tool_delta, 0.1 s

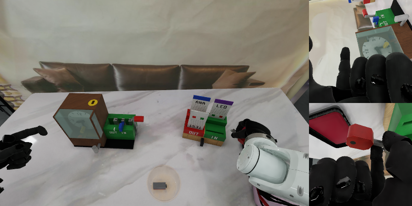R 325 518 353, -44 71 54, -81 -6 -58, 6, tips 4 -149 178, 9 -158 169, -8 -135 90, 7 -131 85, 13 -128 73. L -342 379 221, 94 -32 7, 7 42 90, 55, tips -42 124 186, -35 191 179, -19 137 89, -7 134 78, 6 123 69. Camera 617, -1 70 71, 100 1 0

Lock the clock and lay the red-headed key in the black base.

R521432504525518504494t500500500i500499501 L500500500500500500503t500500500i500500500r500500500
